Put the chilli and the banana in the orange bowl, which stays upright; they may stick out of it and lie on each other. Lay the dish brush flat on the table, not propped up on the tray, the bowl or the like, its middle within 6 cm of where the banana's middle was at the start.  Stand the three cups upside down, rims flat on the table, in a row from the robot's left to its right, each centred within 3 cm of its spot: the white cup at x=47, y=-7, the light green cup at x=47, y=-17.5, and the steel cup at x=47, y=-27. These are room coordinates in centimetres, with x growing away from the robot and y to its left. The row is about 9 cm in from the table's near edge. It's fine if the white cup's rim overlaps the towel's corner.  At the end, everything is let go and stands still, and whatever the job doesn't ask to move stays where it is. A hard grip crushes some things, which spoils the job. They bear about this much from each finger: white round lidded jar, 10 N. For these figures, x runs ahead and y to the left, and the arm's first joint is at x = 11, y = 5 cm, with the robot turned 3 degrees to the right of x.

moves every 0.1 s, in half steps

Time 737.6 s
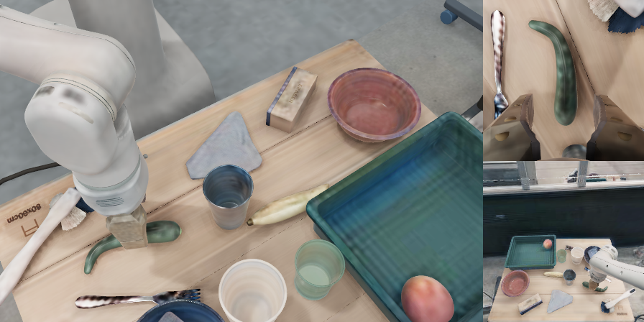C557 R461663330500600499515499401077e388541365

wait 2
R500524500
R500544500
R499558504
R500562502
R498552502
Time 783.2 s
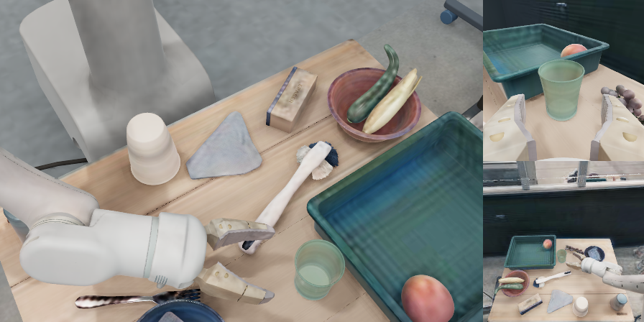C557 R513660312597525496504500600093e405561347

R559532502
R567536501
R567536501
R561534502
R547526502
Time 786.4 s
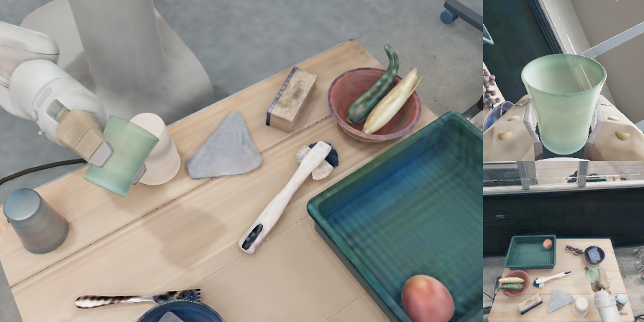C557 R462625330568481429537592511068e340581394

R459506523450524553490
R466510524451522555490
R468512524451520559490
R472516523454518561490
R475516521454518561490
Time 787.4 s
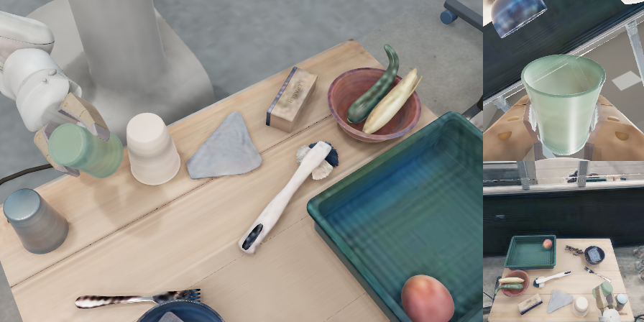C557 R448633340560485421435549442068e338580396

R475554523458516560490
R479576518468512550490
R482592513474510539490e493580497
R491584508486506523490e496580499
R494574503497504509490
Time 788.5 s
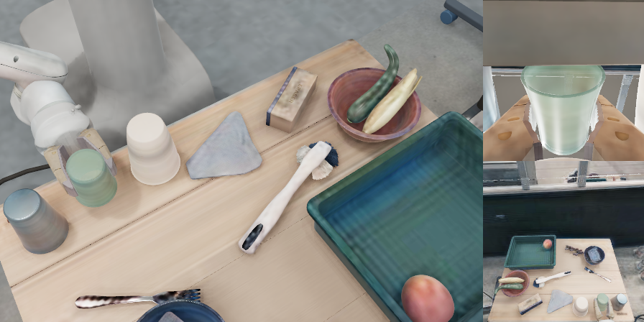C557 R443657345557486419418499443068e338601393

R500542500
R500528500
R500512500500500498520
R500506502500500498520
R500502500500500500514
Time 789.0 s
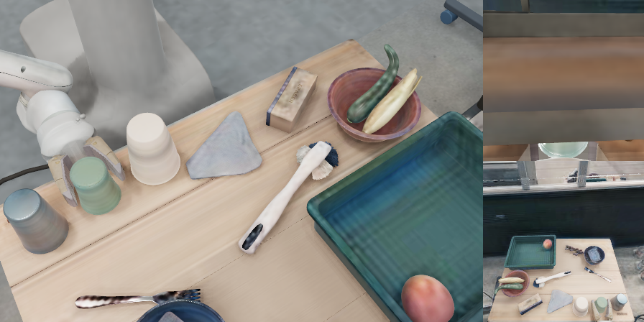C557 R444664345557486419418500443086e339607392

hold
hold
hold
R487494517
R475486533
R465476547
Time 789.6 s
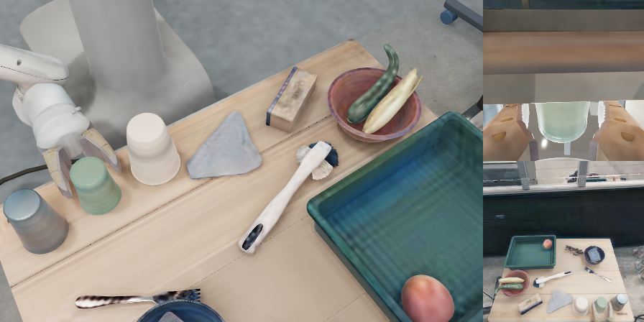C557 R441663348557486419418500443087e338605394

R464472549
R469472542
R475472533e477466543
R487482517e485478529
R495490505
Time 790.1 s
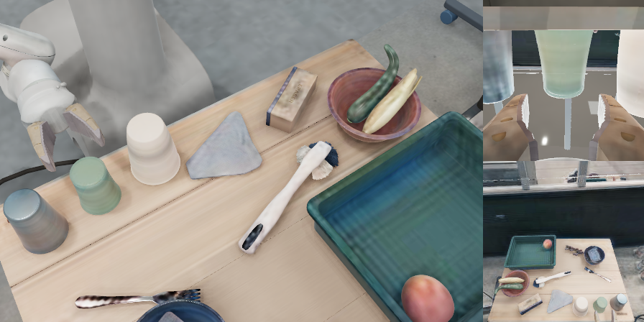C557 R435657357557487419418500443087e332598403

R500494500
R500496500
R502498502
hold
hold
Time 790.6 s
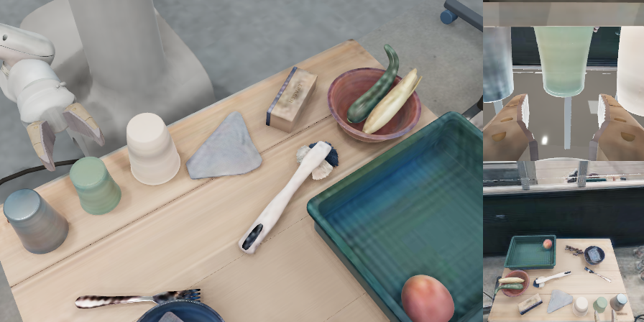C557 R435657357557486419418500443087e332598403

hold
hold
hold
hold
hold
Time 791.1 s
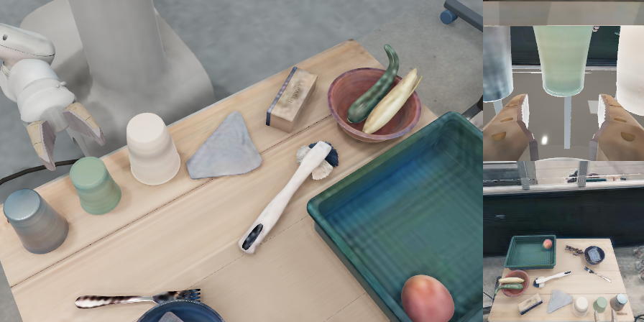C557 R435656357557486419418500443087e332598403

hold
hold
hold
hold
hold
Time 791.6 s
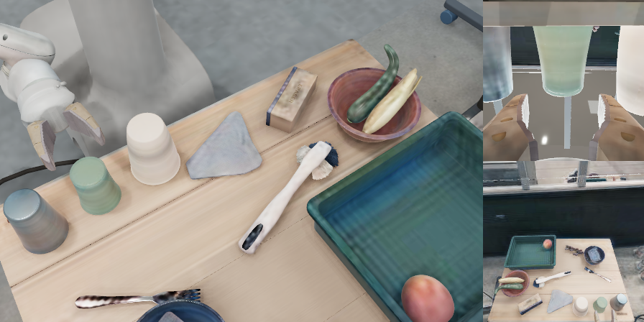C557 R435656357557486419418500443087e332598403

done
